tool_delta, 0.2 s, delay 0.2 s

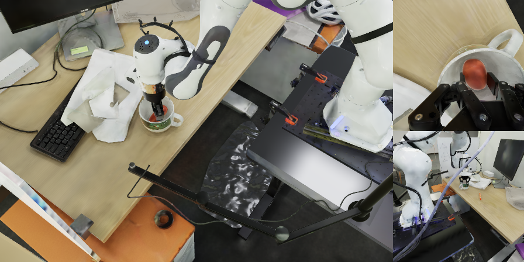R -134 1126 733, 0 100 0, 28 0 -96, 43. Camera 1183, 0 86 51, 100 0 0

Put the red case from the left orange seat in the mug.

R502500498500500500461
